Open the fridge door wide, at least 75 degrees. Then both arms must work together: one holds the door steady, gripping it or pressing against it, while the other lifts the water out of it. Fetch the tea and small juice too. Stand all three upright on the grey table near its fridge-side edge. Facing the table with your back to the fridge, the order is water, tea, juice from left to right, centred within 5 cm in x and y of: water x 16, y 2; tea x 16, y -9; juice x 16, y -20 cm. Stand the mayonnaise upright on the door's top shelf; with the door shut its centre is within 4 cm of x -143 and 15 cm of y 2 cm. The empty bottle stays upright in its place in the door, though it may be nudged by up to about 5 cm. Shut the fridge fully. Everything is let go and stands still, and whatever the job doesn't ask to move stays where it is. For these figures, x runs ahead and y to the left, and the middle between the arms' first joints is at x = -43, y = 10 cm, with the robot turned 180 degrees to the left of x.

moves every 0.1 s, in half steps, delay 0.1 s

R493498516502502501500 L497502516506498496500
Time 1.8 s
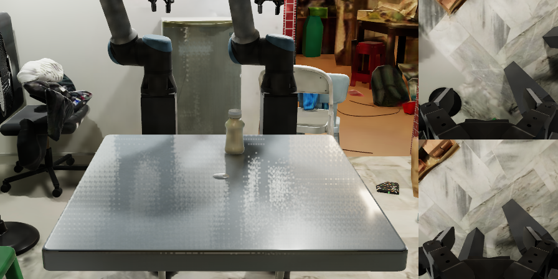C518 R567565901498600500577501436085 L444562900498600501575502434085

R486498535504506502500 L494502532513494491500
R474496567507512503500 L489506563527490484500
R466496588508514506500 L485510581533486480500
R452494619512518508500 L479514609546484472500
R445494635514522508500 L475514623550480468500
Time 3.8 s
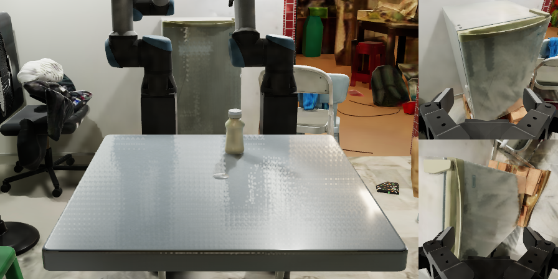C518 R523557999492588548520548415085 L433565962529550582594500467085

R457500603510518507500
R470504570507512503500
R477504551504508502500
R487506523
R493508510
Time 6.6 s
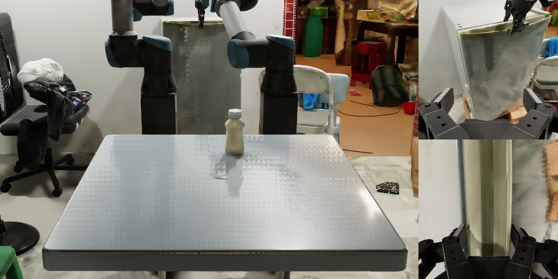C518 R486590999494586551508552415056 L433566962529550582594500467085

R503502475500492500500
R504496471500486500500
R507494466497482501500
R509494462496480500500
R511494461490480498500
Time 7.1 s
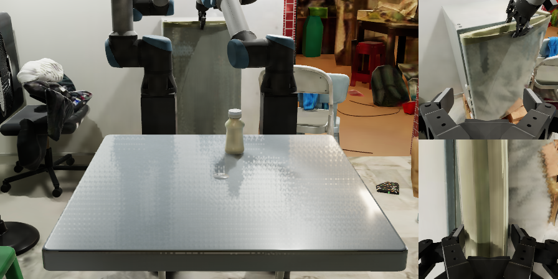C518 R486591999490586550516551415056 L433566962529550582594500467085

R512496464486480496500
R512494468482482496500
R513494471480484495500
R512492473480486495500
R514492474481486493500
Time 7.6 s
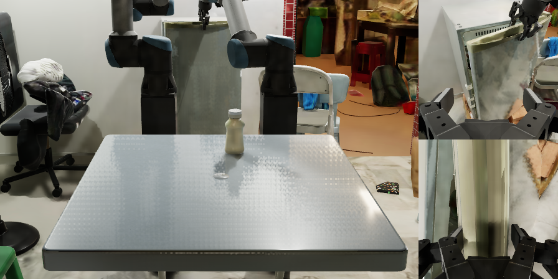C518 R488592999486592537529539413056 L433566962529550582594500467085

R514496474481486493500
R514498474480486491500
R516498474482488492500
R516498474484488493500
R517498477489488495500
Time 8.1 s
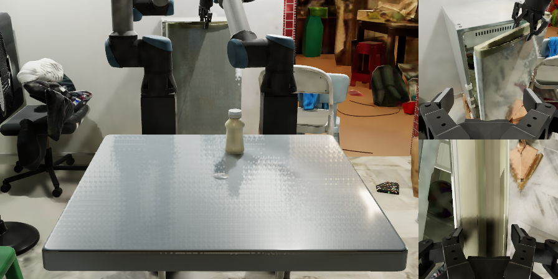C518 R491591999489597521541524412056 L433566962529550582594500467085

R515498481491488496500
R515498483495490498500
R513492486498492499500
R510494492
R507490499
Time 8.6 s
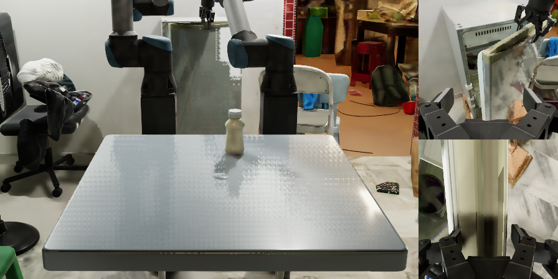C518 R493592999490598515548518414056 L433566962529550582594500467085

R504490502
R504488502
R504488502
R504488502
R504490502
R502492501
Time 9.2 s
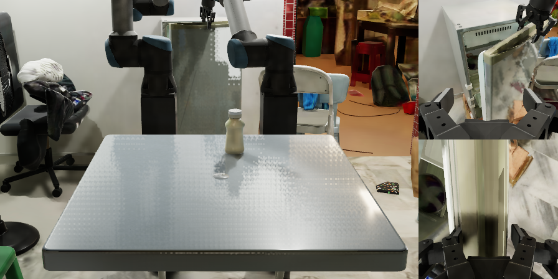C518 R494591999490598515548518414056 L433566962529550582594500467085

R502494501
R500496500
hold
hold
hold
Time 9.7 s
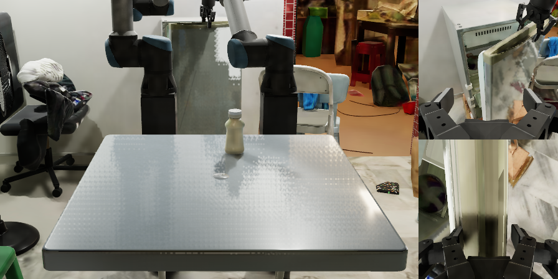C518 R494591999490598515548518414056 L433566962529550582594500467085

hold
R504496495500494500485 L500500500500500500460
R506492492499488502485 L500500500500500500460
R513492482499482502486 L500500500500500500462
R519496473497480501500 L500500500500500500478
R531498461498474499500 L500500500500500500494
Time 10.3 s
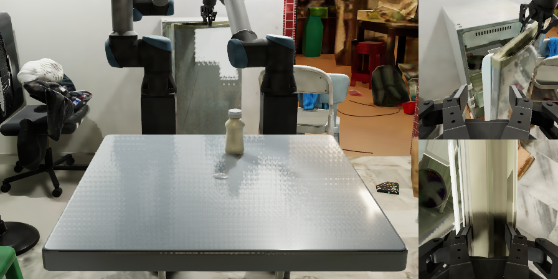C518 R495589999488598514555519418041 L433566962529550582594500467049

R537498453500470500500
R548498447502464501500 L503518497
R553500447499464502500 L506536496500502500500
R558500450499462502500 L511568490500506500500
R559500452499462502500 L515590487503510499500
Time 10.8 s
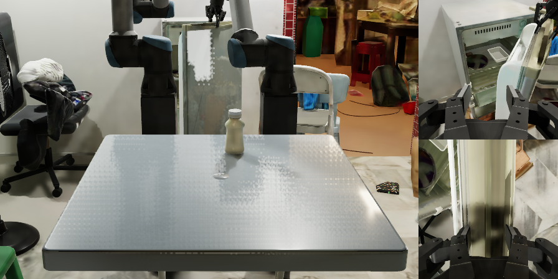C518 R505589999484598510573519435041 L433569961529550582594500466045

R564500457500462500500 L520622481503514499500
R564502461500462500500 L523640480503516497500
R567502465500462500500 L525654479501516498500
R570502466499462502500 L527658479501516498500
R572502472499462502500 L534658483503516499500
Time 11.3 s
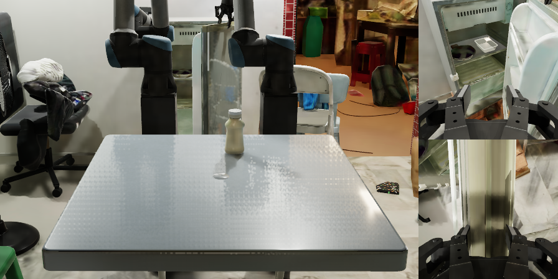C518 R519588999481598506589519460041 L438597957539547579590500456045

R573502474499462502500 L540658485503518497500
R575502481499462502500 L549656494503518497500
R576502484499462502500 L556652502501518498500
R577502491499462502500 L568646514501518498500
R576502493500462500500 L575642519501518498500
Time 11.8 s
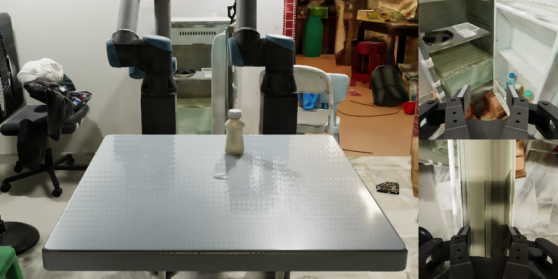C518 R536588999479598499597521488041 L448631955550544574583500444045

R577502500500462500500 L585634530501518498500
R577506505500462500500 L592630535500516500500
R576508511499462502500 L602620547500516500500
R576510513497462501500 L605612550500514500500
R569510516497466501500 L611600560501514498500
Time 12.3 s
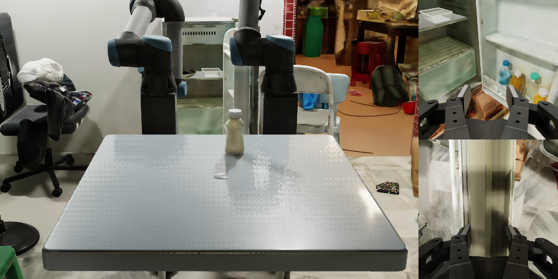C518 R553587999479598494596521518041 L467660963559543568575500434045

R564510518497468501500 L614594563498512499500
R551512519499474502500 L619584572498512499500
R543514517497476501500 L620578575497512501500
R531514514498484499500 L621570577498512499500
R525512512498486499500 L623566578498510499500
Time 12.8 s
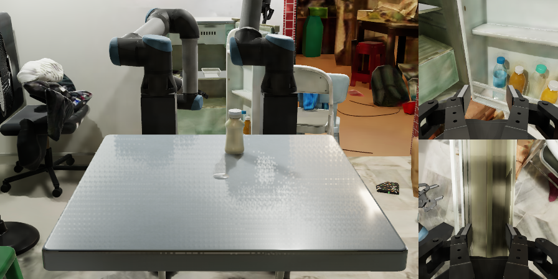C518 R565587999481598489590522538041 L493678979566543561568499427045

R515512507500494500500 L621562577498510499500
R507512503 L617560576497508501500
R502512501 L597554562497508501500
R500508500 L584548552497506501500
R500508500 L557536535
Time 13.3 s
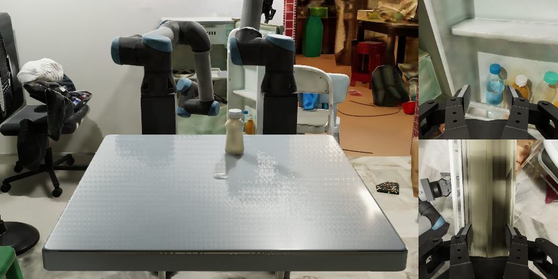C518 R568588999481598489588522542041 L518690996570544556563498422045

R500508500 L544528524498504499500
R500506500 L520518509
R500504500 L511514501
L502510495
L502508495
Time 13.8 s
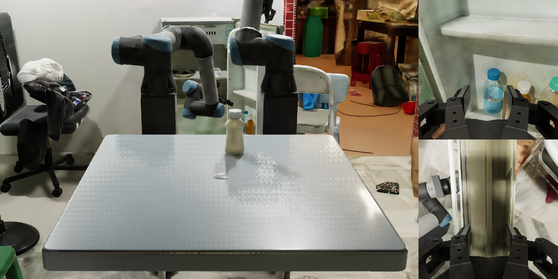C518 R568588999481598488588522542041 L525693999572544554561497421045

L502506496
hold
hold
hold
hold
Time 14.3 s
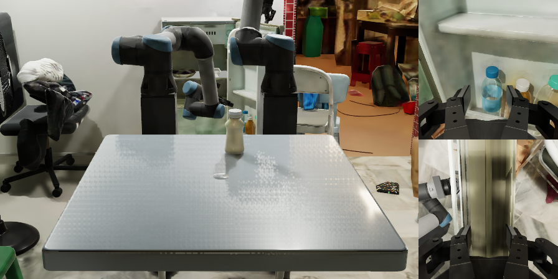C518 R568588999481598488588522542041 L525694999572544554561497421045

R500500500500500500460 L514508508
R500500500500500500460 L527516517
R500500500500500500461 L555532534
R500502500500500500464 L570542543
R500502500500500500464 L581548553
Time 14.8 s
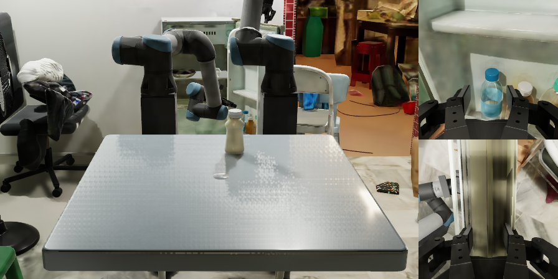C518 R568588999481598488588522542035 L532698999572544554561497421045

R500500500500500500464 L580548552
L567542546
L555536538
L536526527
L526518521
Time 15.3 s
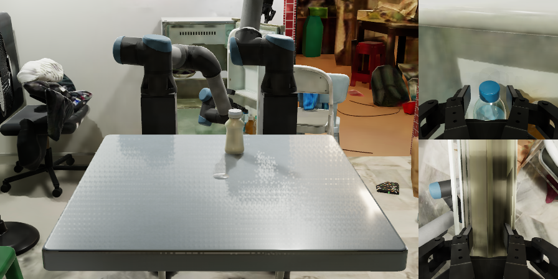C518 R568588999481598488588522542036 L547707999572544554561497421045

L511510509
L505504502
hold
hold
hold
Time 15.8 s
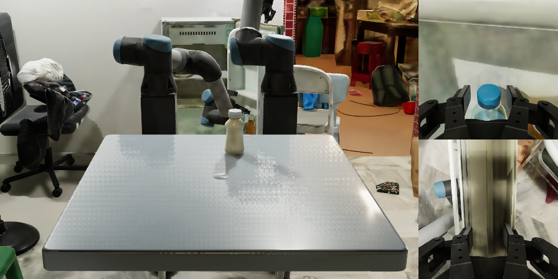C518 R568588999481598488588522542036 L549709999572544554561497421045

hold
L500500500499500502460
L502498501500500500460
L502496501500500500460
L502492501502500501471
L494480499503500499472
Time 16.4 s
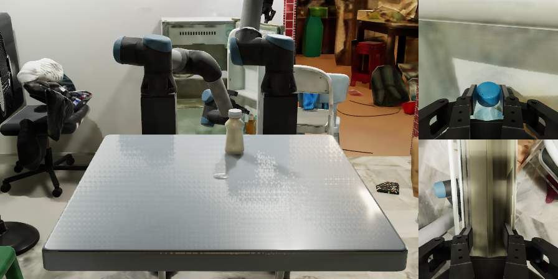C518 R568588999481598488588522542036 L549709999572544554561497421029

L487462500505500494472
L476442500506500487490
L470430497507500484490
L464426492510500478490
L460428491514500474490
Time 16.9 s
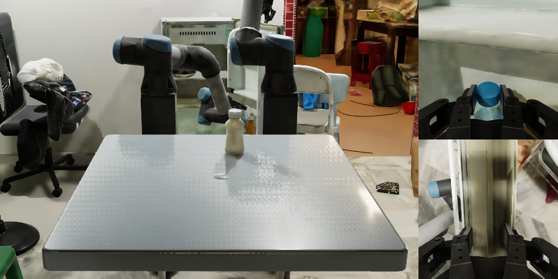C518 R568588999481598488588522542036 L545701999574538555561495421029

L454438485516498470490
L449448481516498470490
L446454478514498469490
L446454479516500470490
L449448481511500476490
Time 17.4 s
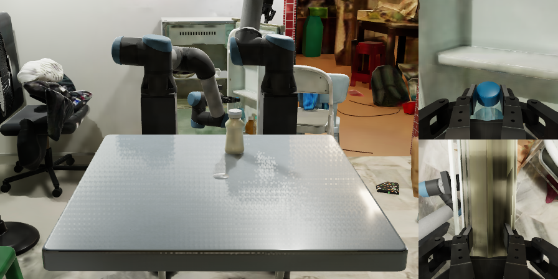C518 R568588999481598488588522542036 L535689999580513559560491421029

L455444484510500483490
L452446480504500491490
L449448481504500495490
L440452477498500504490
L437454475498500510490
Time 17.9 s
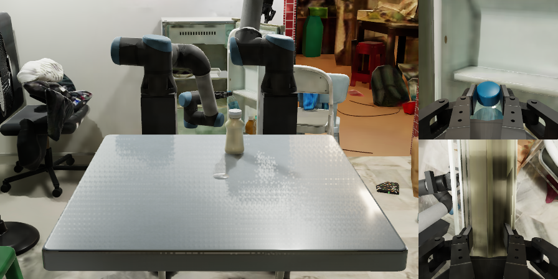C518 R568588999481598488588522542036 L524679999580503559559488420029

L442458478493500521490
L451460482489500528490
L461462489484500535490
L467464491484502535490
L476470495488502530490
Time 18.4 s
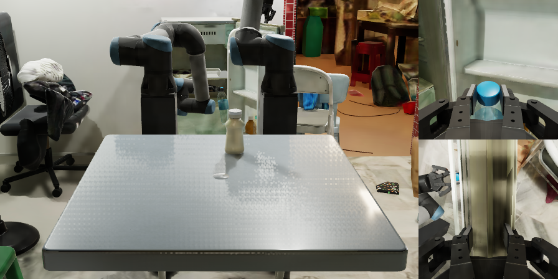C518 R568588999481598488588522542036 L513672999578524558561492421028

L481476498493502521490
L488484501498500510490
L495488502
L498490504
L498490504
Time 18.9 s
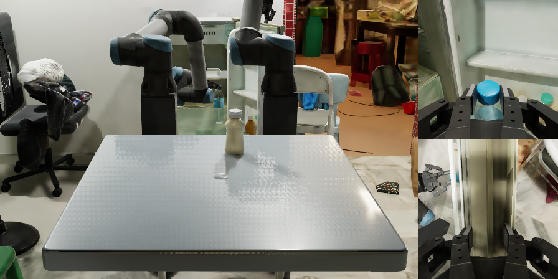C518 R568588999481598488588522542036 L510670999575537555561495421028

L498490504
L500490504
L498492504
L499494502
hold
hold
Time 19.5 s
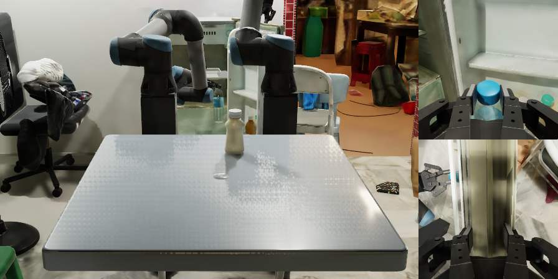C518 R568588999481598488588522542036 L510669999575536556561496421028

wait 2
L487490490500498500490
L474482479500496500490
L451462458499492502490
L436452447499490502490
L413434427499488502490
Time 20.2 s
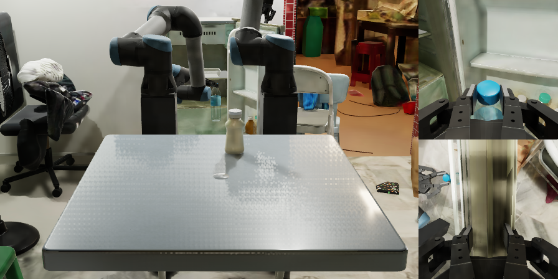C518 R568588999481598488588522542036 L504665995573537558563496423028

L401426417499486502490
L390418408499484502490
L390418408500482504490
L388418409501482503490
L390418410498482504490
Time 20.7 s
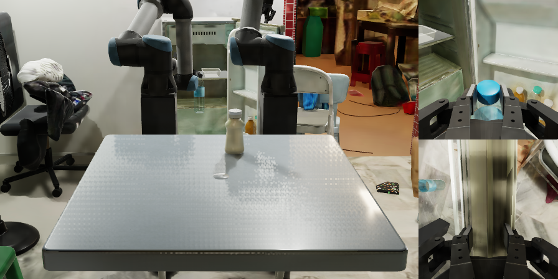C518 R568588999481598488588522542036 L482647975565539565572497430028

L388420409499482502490
L389420407499480502490
L389420407499480502490
L389420407499480502490
L388420409499480502490
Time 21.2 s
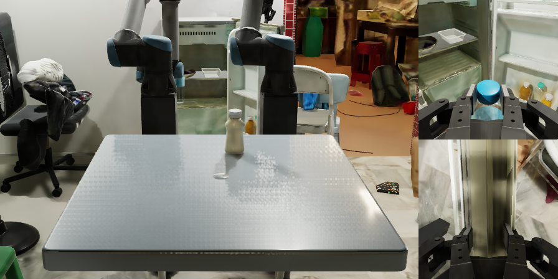C518 R568588999481598488588522542036 L457629954554540574581498442028

L389422407499478502490
L389420407499478502490
L389422407499478502490
L387422406499478502490
L387422406497476501490
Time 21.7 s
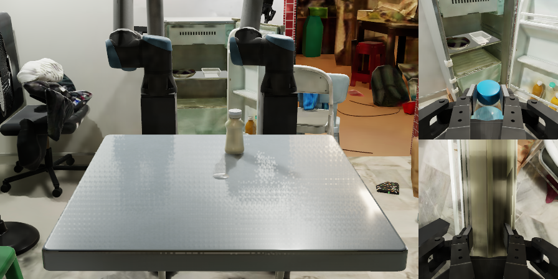C518 R568588999481598488588522542036 L431610933540541582590499457028

L387422406497474501490
L386424408499474502490
L386424408499472502490
L386424408500472500490
L386424408498470499490
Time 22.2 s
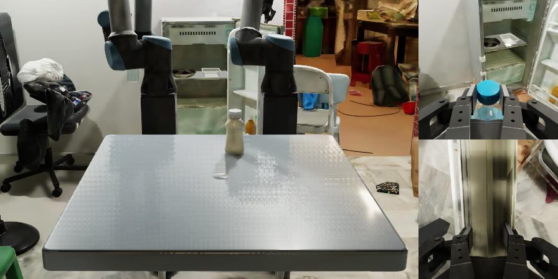C518 R568588999481598488588522542036 L405592912522542588597500476028

L384426407500468500490
L385426405500466500490
L386426404500464500490
L392430395500462500490
L394432390500460500490
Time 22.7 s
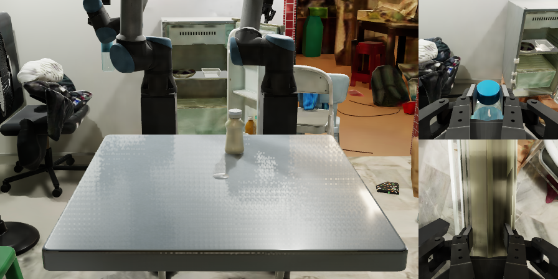C518 R568588999481598488588522542036 L379575891498542591600500503028

L404438379500456500490
L408440374500456500490
L419446364500452500490
L424450359501452498490
L439458351501450498490
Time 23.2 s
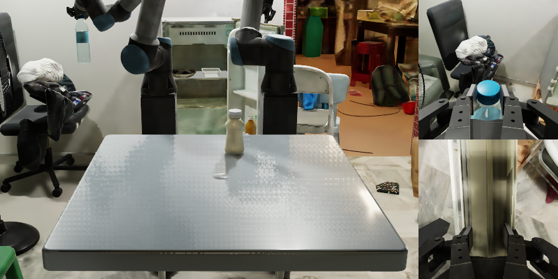C518 R568588999481598488588522542036 L359561862466542584593500537028

L446464345500448500490
L459472340500446500490
L467476337500446500490
L479484334501448498490
L487488331501448498490
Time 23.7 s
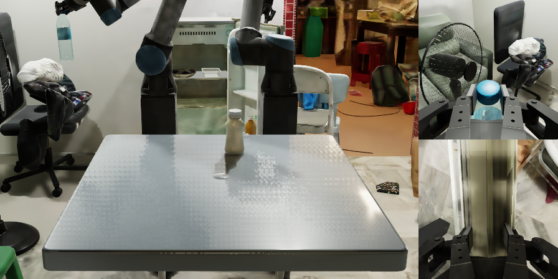C518 R568588999481598488588522542036 L349554827435542564570500571028

L501496331501446498490
L509498331500446500490
L527504334500446500490
L539508338500446500490
L559514342501444498490
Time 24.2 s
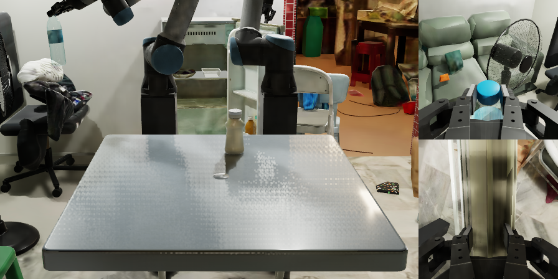C518 R568588999481598488588522542036 L351553789415542532535500594029

L568516346501446498490
L583518353501446498490
L587520357500446500490
L597524364501448498490
L603524367503448499490
